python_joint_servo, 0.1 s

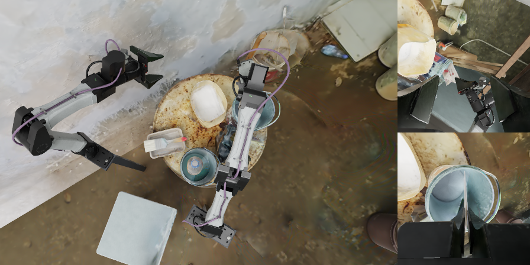R joints 15 132 138 -64 1 -30, 524 -188 279, 52 13 -84, 63 -72 28, 4. L joints -10 81 56 -1 6 -102, 426 180 328, 85 -26 -45, 49 12 86, 87. Camera 113 -195 1194, 19 12 -98, 51 -86 -1
right.servo_j([0.263, 2.304, 2.411, -1.114, 0.014, -0.527])
right.gripper.move(0.004)
left.servo_j([-0.178, 1.412, 0.970, -0.025, 0.110, -1.783])
left.gripper.move(0.087)

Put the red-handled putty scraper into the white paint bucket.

right.servo_j([0.262, 2.407, 2.424, -1.186, 0.019, -0.646])
right.gripper.move(0.000)
left.servo_j([-0.178, 1.412, 0.970, -0.025, 0.110, -1.784])
